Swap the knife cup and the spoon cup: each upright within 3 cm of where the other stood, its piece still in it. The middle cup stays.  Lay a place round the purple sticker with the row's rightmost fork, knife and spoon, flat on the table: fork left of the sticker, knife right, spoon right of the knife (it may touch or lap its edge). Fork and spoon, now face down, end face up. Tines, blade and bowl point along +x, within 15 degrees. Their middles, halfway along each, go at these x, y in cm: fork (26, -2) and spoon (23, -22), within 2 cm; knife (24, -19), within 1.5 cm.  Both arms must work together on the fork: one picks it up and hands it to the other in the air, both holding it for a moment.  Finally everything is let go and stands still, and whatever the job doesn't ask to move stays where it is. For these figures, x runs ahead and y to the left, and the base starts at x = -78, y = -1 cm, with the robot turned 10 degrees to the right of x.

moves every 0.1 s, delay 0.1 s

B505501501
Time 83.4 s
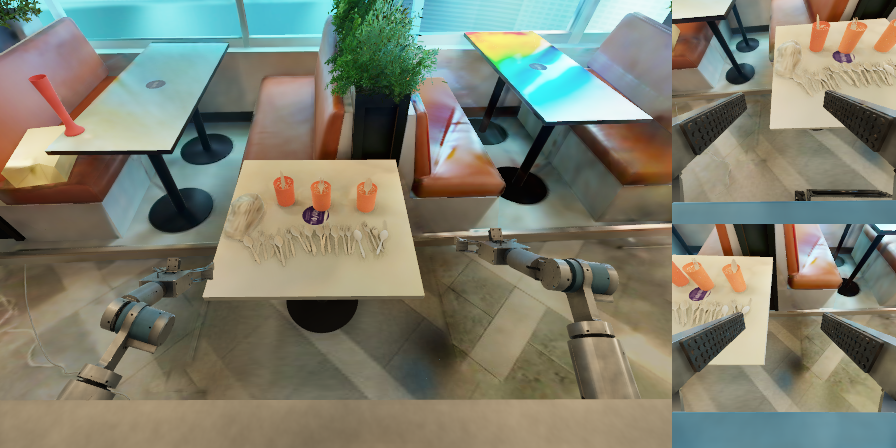C548 R600678401501565576600499500092e605633256 L399691388497566575600503501093e396635242 E500548

R496501499 L499496503 B510501501
R496502499 L499496502 B515502501
R498501500 L499498501 B518503501
R497501499 L500498502 B519503501
R497501499 L500498502 B519504501
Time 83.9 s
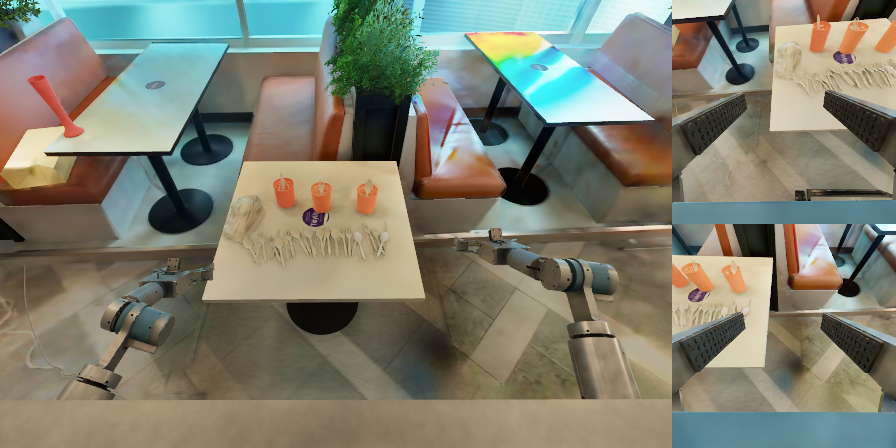C548 R602683400500565576600498501092e608638255 L401696385497566575600503502093e399640239 E500548

B519504501
B519504501
B519504500
B519504500
B519504501
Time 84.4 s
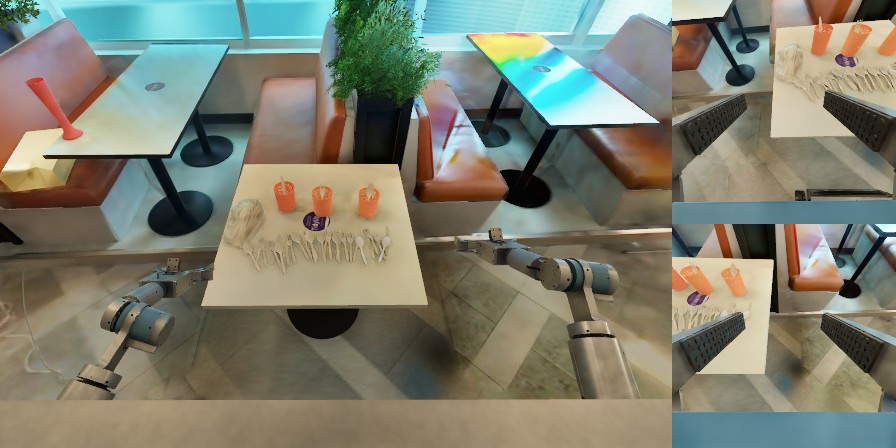C548 R592681404499565576600498502092e600636259 L391694386496566575600503503093e392639240 E500548

B519504501
B519504501
B519504501
B519504500
B519503500
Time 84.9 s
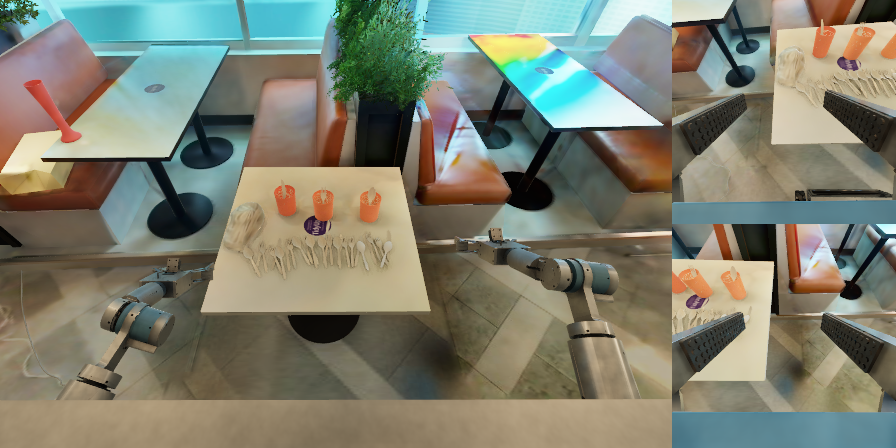C548 R601686400500565576600498501092e607641254 L400699384497566575600503502093e398643238 E500548

B520503501
B520503501
B520504501
B519504500
B519504500
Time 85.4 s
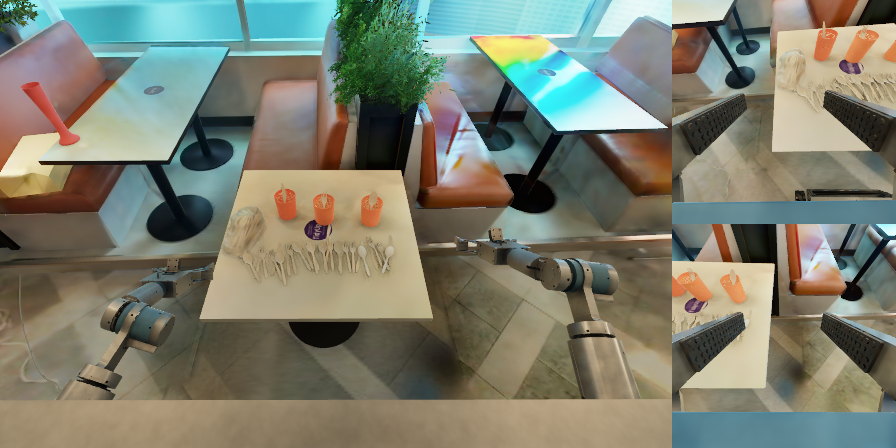C549 R602684399501565576600498500092e606639253 L400697386498566575600503501093e397641240 E500548

B519504501
B519504501
B519504501
B519504500
B519504500
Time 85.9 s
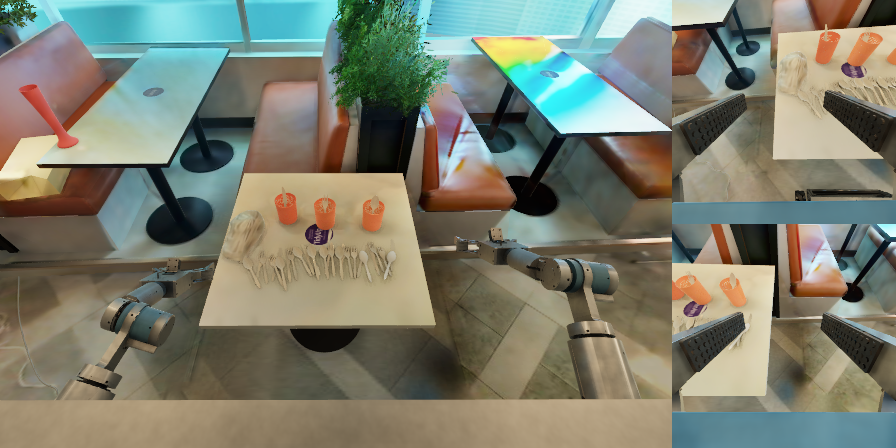C549 R598686395500565576600498501092e604642250 L397700380497566575600503502093e395644234 E500548

B519504501
B519504501
B519504500
B519504501
B519504501
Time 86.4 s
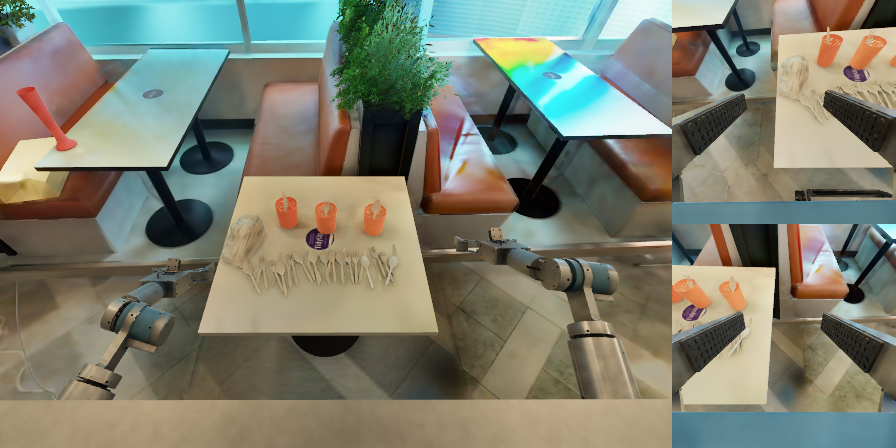C549 R598684399500565576600498501092e604640254 L397697383497566575600503502093e395642237 E500548

B519504501
B519504501
B520504500
B520504500
B520504501
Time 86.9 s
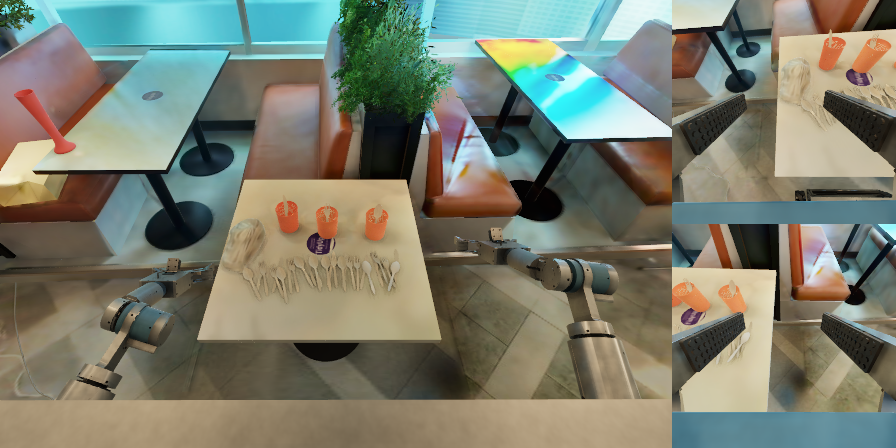C548 R600683399501565576600498499092e604639254 L399697387498566575600503500093e395641241 E500548

B519503501
B519503501
B519503501
B519504500
B519504500
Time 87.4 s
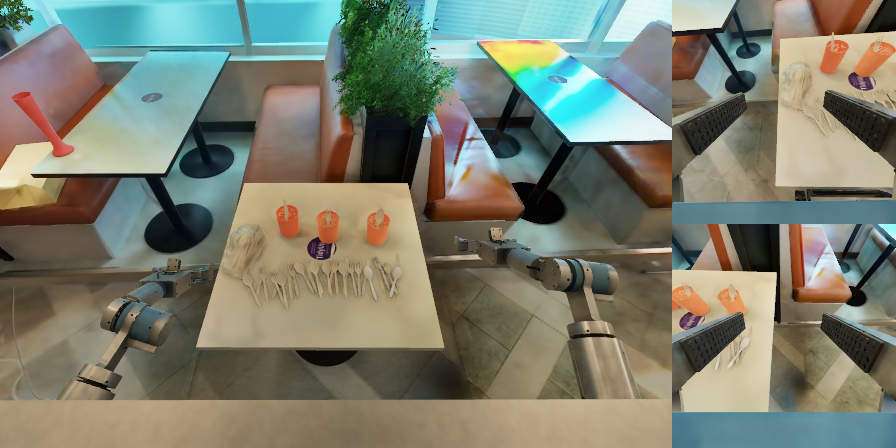C549 R598685400501565576600498500092e603641254 L397698386497566575600503501093e394643240 E500548

B519504501
B519504501
B519504501
B519504501
B519504501
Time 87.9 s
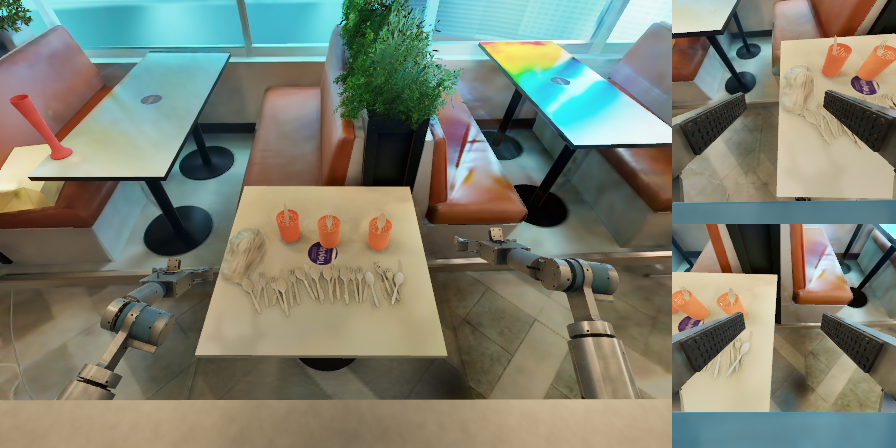C549 R594685396499565576600498502092e601641251 L393698378496566575600503503093e393643232 E500548

B519504500
B519504500
B519504501
B519504501
B519504501
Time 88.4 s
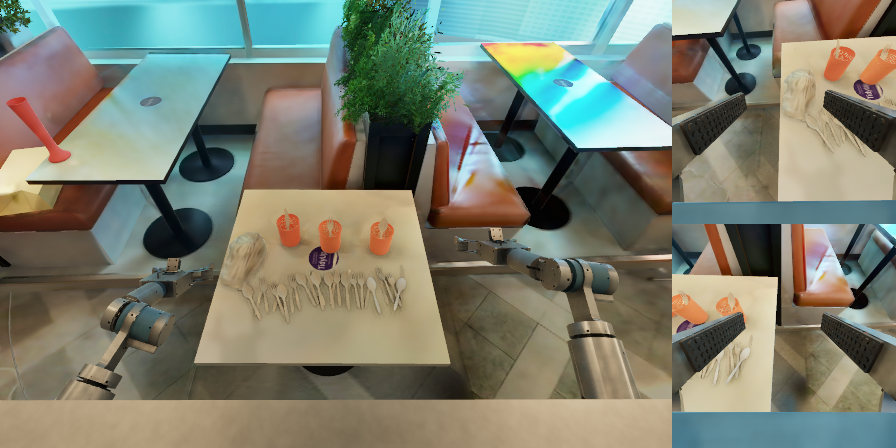C548 R604685402500565576600498502092e611640257 L403698385496566575600503503093e402643240 E500548

B520504501
B520504500
B520504500
B519504501
B519504501
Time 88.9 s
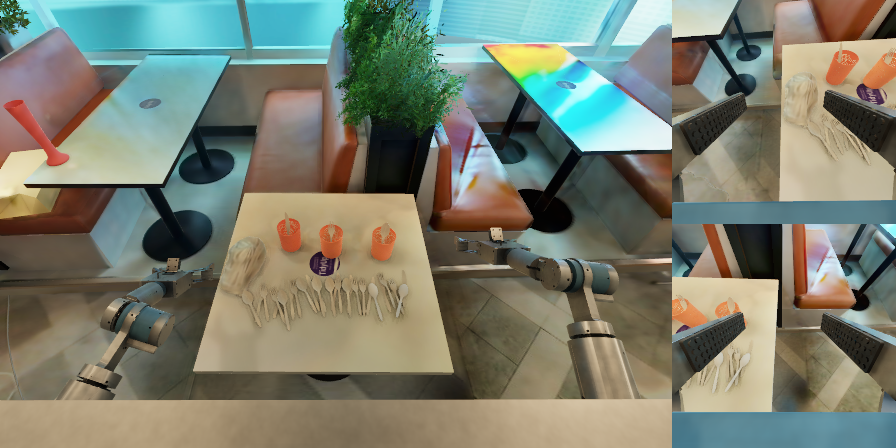C548 R603683400501565576600498500092e608639255 L402697386497566575600503501093e399641241 E500548

B519504501
B519503501
B519503501
B519503500
B519504500
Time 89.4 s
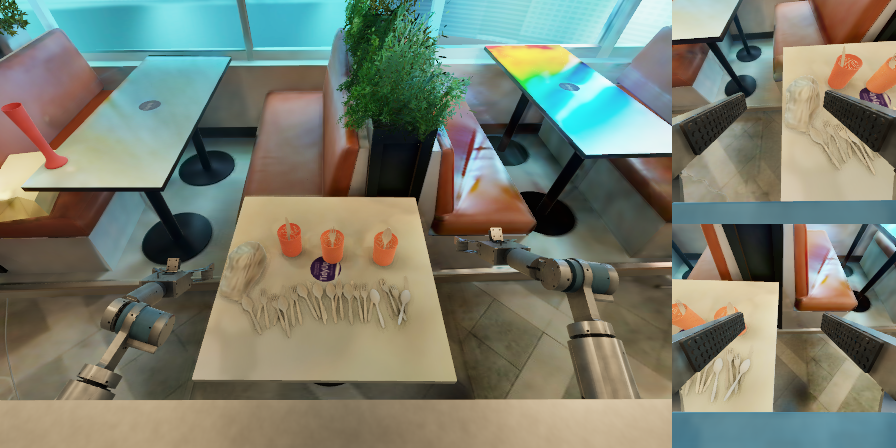C549 R601680396500565576600498501092e607635251 L400693381497566575600503502093e398638235 E500548

B519504501
B519504501
B519504501
B519504500
B519504500
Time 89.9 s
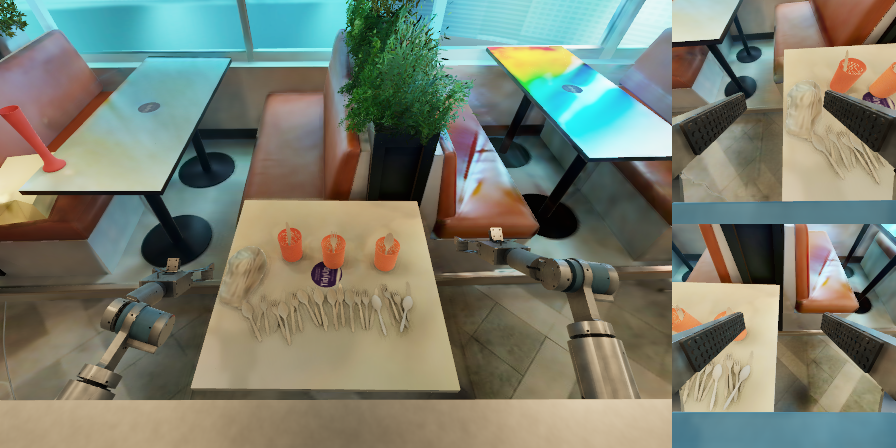C548 R598681401500565576600498501092e604636256 L397694385497566575600503502093e395638239 E500548

B520504501
B520504501
B520504501
B519504501
B519504500
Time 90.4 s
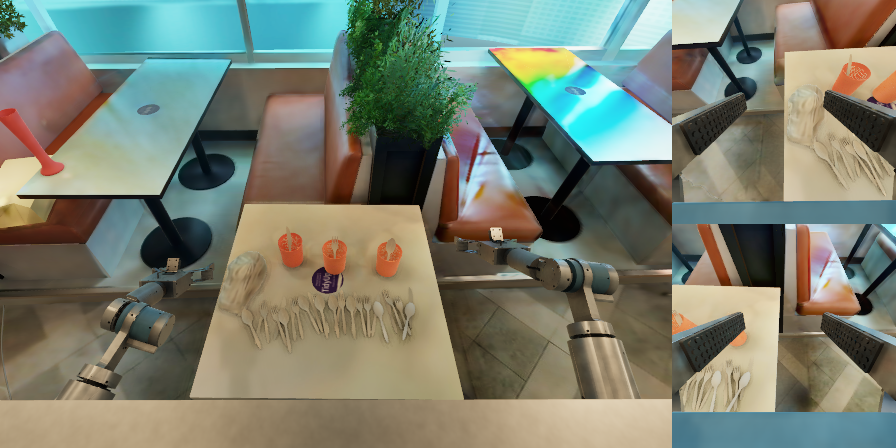C548 R599683397501565576600498500092e603639252 L398697385498566575600503500093e394641239 E500548

B519504500
B519504500
B519504501
B519504501
B519504501
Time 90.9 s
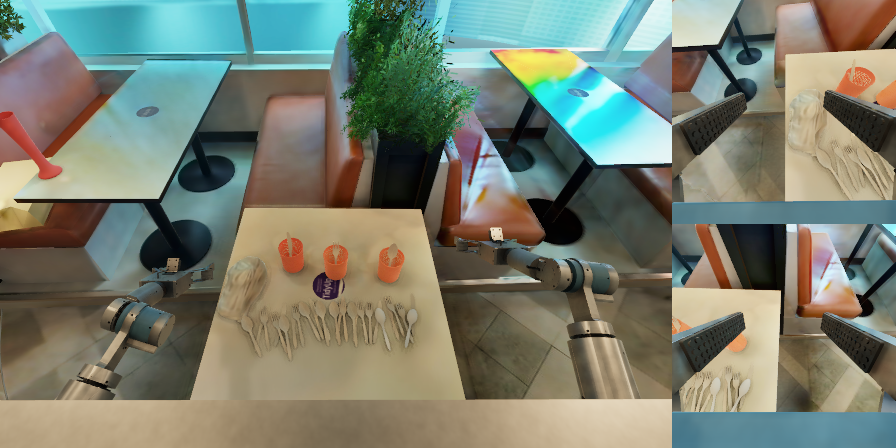C548 R602682402500565576600498501092e608637257 L400695387497566575600503502093e398640241 E500548

B519504501
B519503501
B519503501
B519503500
B519504500
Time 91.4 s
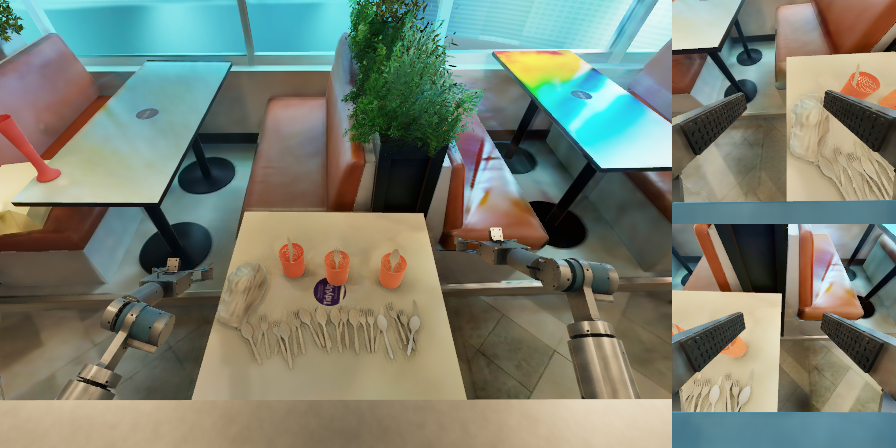C548 R598683398501565576600498500092e603638253 L397696385497566575600503501093e394641239 E500548

B519504501
B519504501
B520504501
B520504501
B520504500
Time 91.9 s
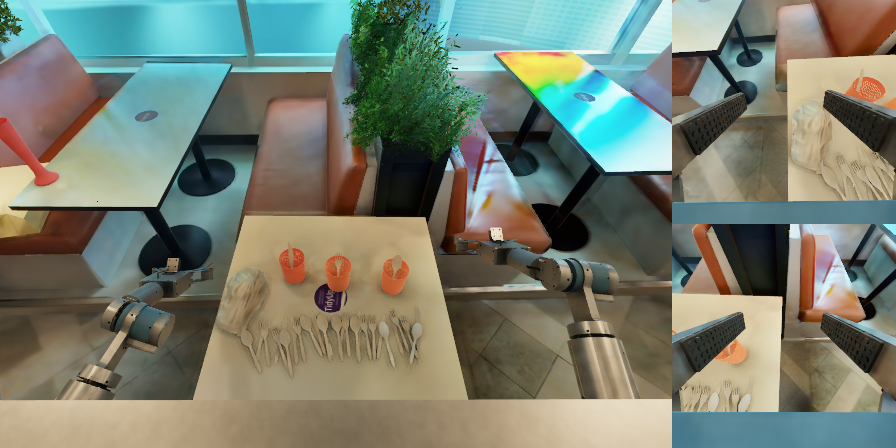C548 R601683401500565576600498501092e607639256 L400697386497566575600503502093e398641240 E500548

B519504500
B519504501
B519504501
B519504501
B519504500
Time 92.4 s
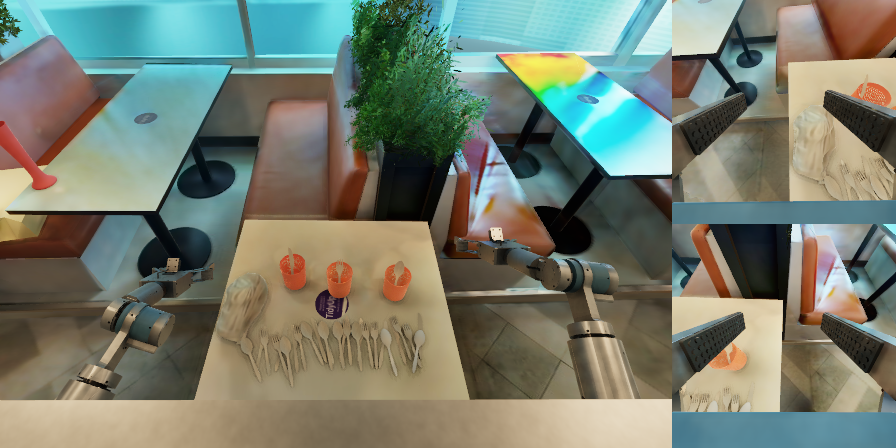C548 R600679399501565576600498499092e604634254 L399692387498566575600503500093e395637241 E500548

B519504500
B519504501
B519504501
B519504501
B519503500
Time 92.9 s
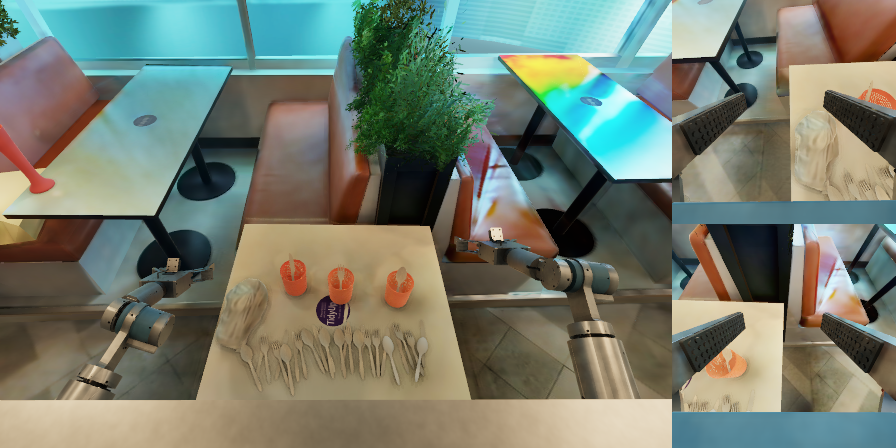C549 R599685397500565576600498501092e605641252 L398698382497566575600503502093e396643236 E500548

B519503500
B519503501
B519504501
B519504501
B520504501
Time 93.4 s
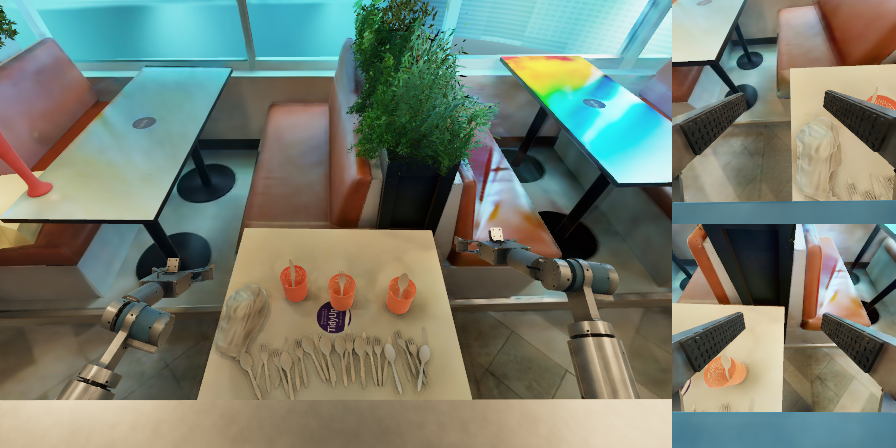C548 R598685398500565576600498501092e604641253 L397699384497566575600503502093e395643238 E500548

B520504501
B520504500
B514503500
B509503500
hold
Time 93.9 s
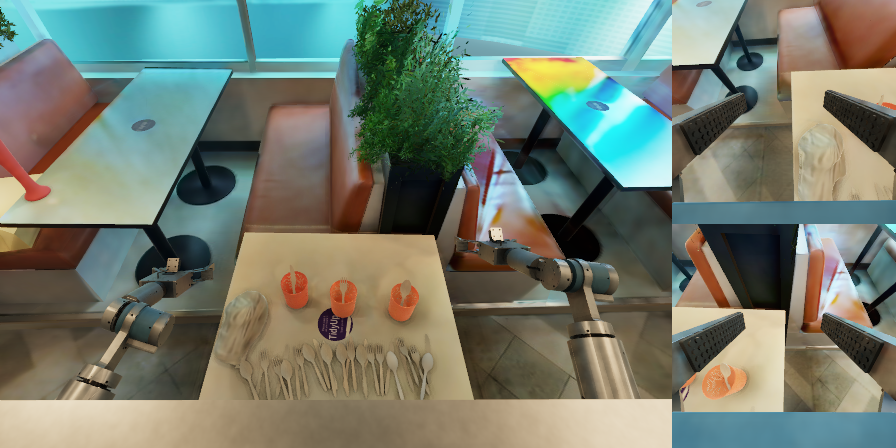C548 R595685399500565576600498501092e602640254 L394698383497566575600503502093e393643237 E500548

hold
hold
hold
R497504493499501500486
R495508486498501500486
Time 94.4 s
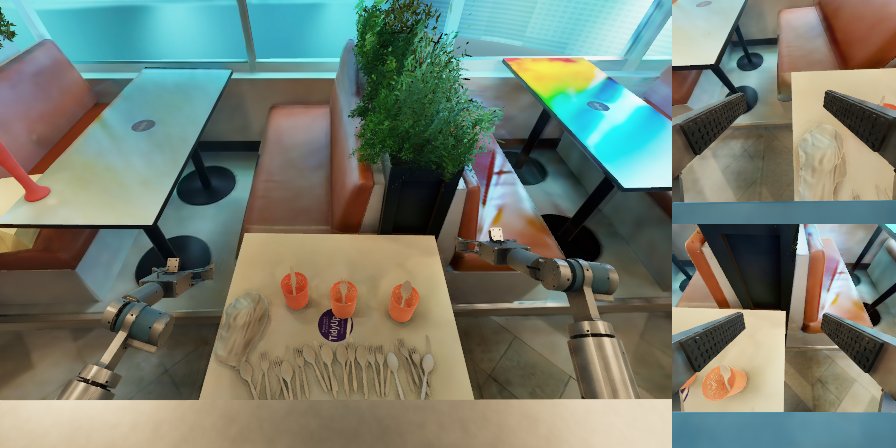C548 R596687398501565576600499500090e601642252 L395700384497566575600503501093e392644238 E500548

R489517472495503501475
R484524461493504501485
R481528455492504501476
R480529452492505502486
R480529451492505502477
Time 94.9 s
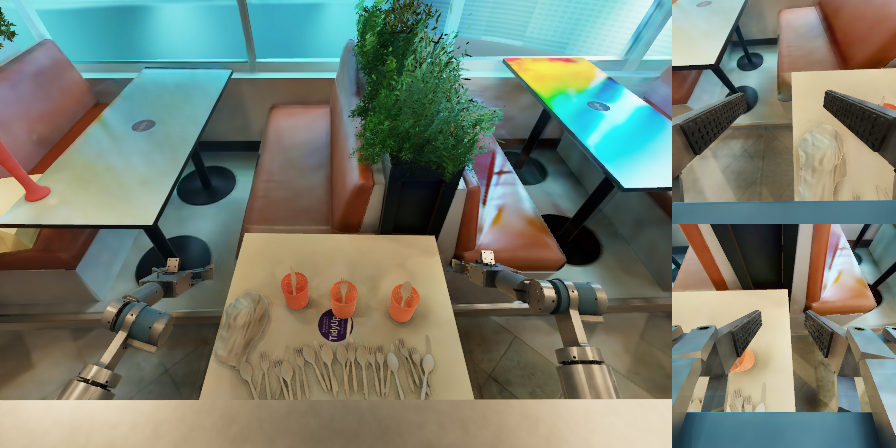C548 R589697380505573568600500493052e594644242 L395700384497566575600503501093e392644238 E500548

R480529451492505501486
R480529452492505501484
R480529452492505501493
R480529451491505501500
R480529451491505502500
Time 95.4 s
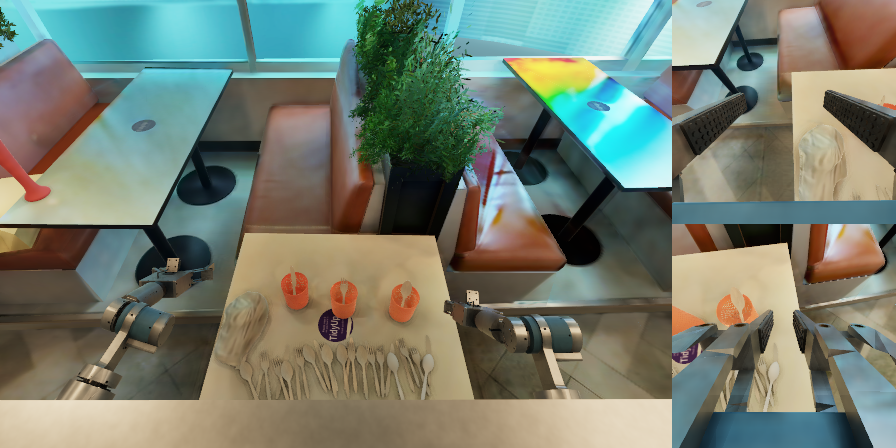C548 R579712355509582556599501483026e583644227 L395700384497566575600503501093e392644238 E500548

R480528452492505502500
R480528452492505501500
R480528451492505501500
R480528451492505501500
R481527453492504502500
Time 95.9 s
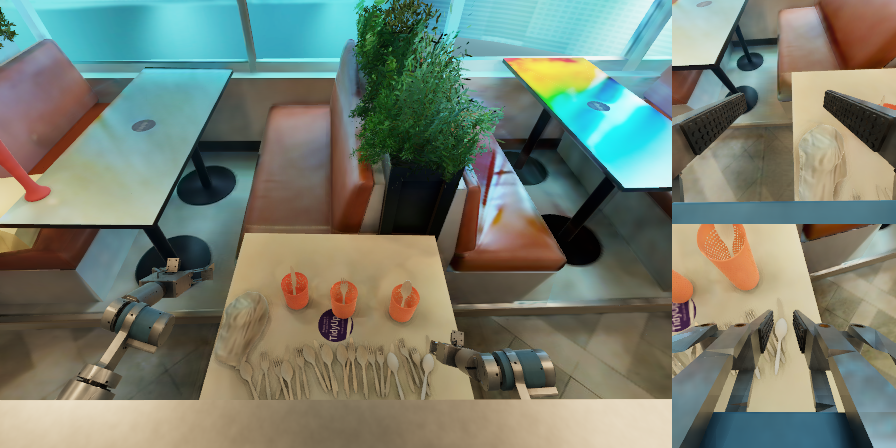C548 R570725332511589544597501474026e574641216 L395700384497566575600503501093e392644238 E500548

R481526456492504502500e496495485
R487519468495503501500e502498491
R492512479497501500500
R497506490
R499502497
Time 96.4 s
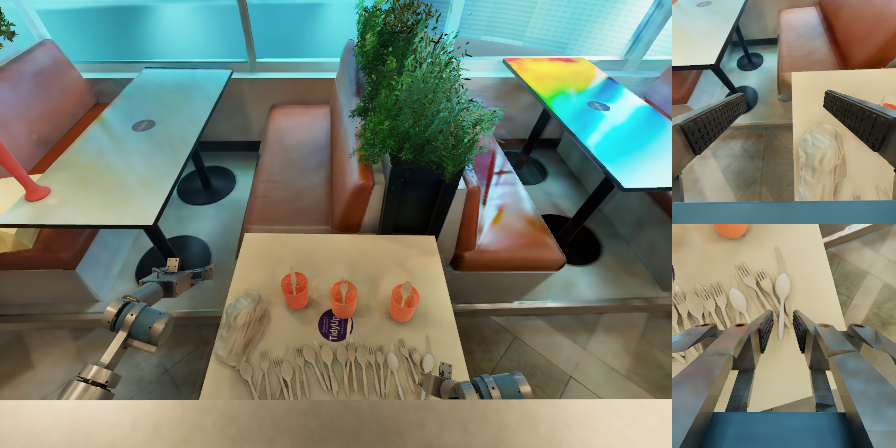C548 R562737313511594533595500468026e571638209 L395700384497566575600503501093e392644238 E500548

hold
hold
R499504499498501500500
R498509498496501501500
R496519496493501503500
R495527495490501504500e509510529
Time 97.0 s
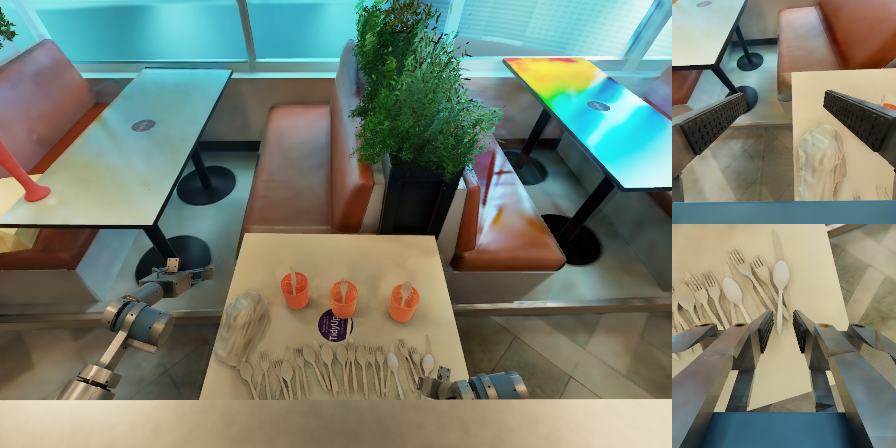C548 R561741310511595528594499467026e570639211 L395700384497566575600503501093e392644238 E500548

R495529496490501504500e510510532
R497527498491500503500
R498521498494500502500
R499515500497501501500
R499509500
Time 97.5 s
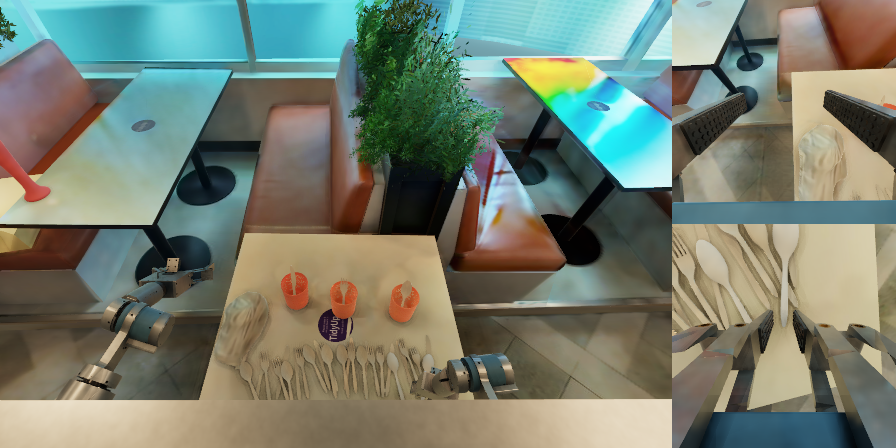C548 R559754308505599513594500466026e572642224 L395700384497566575600503501093e392644238 E500548

R500505501
R500502500e507502502
Re506502501
hold
hold
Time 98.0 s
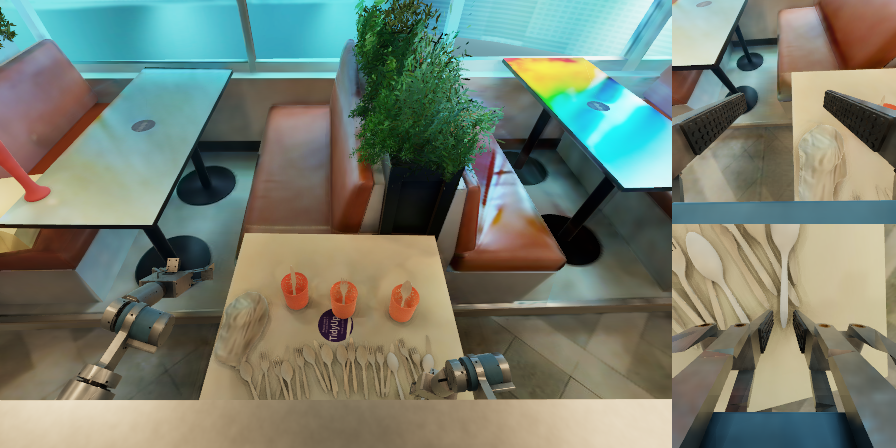C548 R558756308505599512594500465026e574643225 L395700384497566575600503501093e392644238 E500548

hold
R500500500500500500474
R500500501500500500474
R500500500500500500486
R500500500500500500492
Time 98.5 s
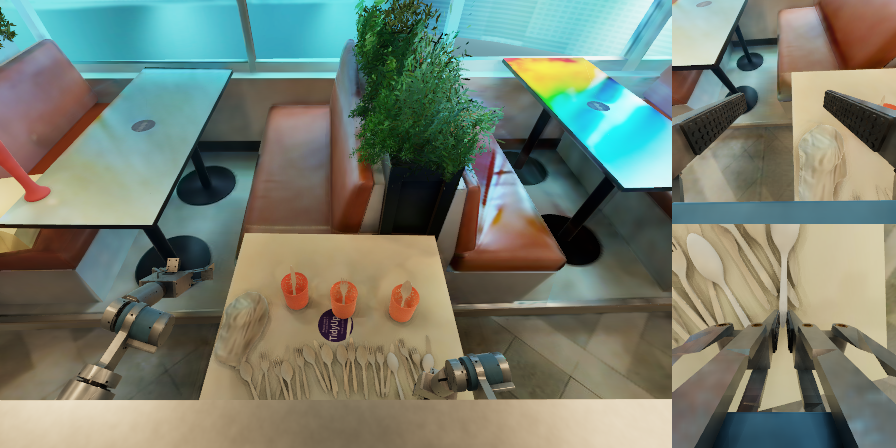C548 R558756308505599513594500465009e574643225 L395700384497566575600503501093e392644238 E500548

R500501500500500500492
R500500500500500500492
R500493500 L507499497499501497486
R500487500 L514498493498502494486
R496477501501500504492 L529497487495505489475
R492468503503500507492 L542497482493507484485
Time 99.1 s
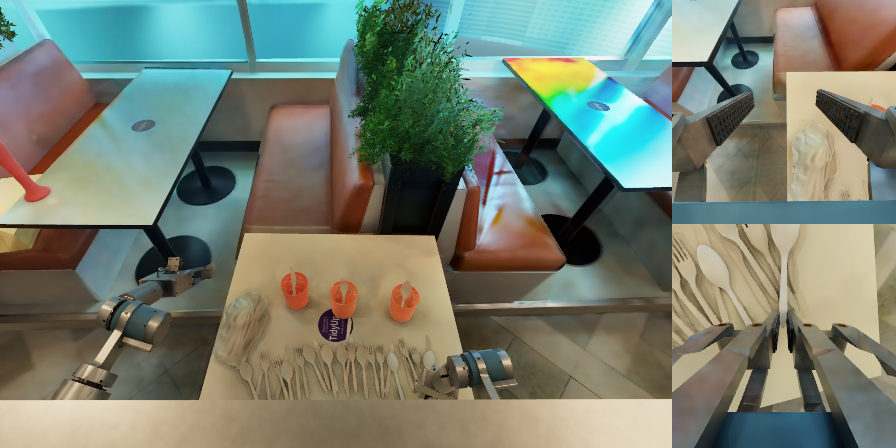C548 R558751310504599513594501465009e574642224 L400699383504568573600496499075e390644239 E500548

R484466505505500514492 L548496479492508481476
R477468507507500520492 L551495477492508480486
R475469508509501524492 L552494477492508480477
R473470509510502525492 L552494477492509480486
R473470509509502525492 L551494478492509480488
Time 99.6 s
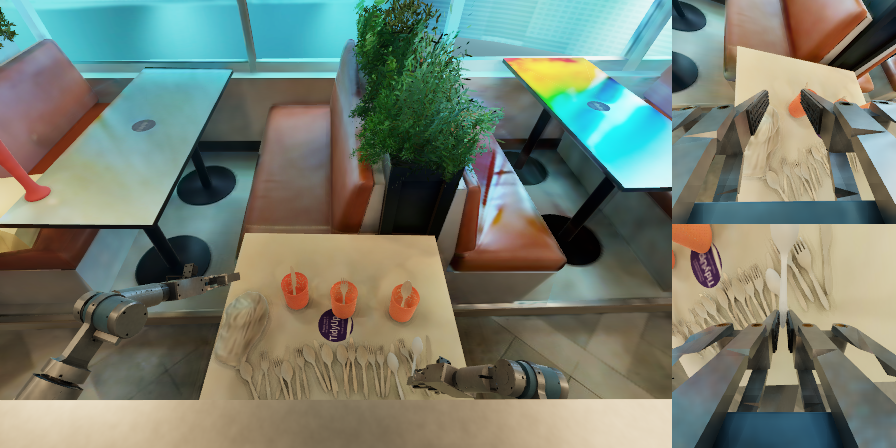C548 R547734313472592526588536468009e580641214 L426697371538570560591460488038e380642240 E500548

R472469509509501525492 L551494477492508480500
R473469510510501525492 L551493477492508479500
R473469510509502526492 L552493477491508479500
R473468510508502526492 L551493478491508480500
R473468511509502526492 L551493478492508480500
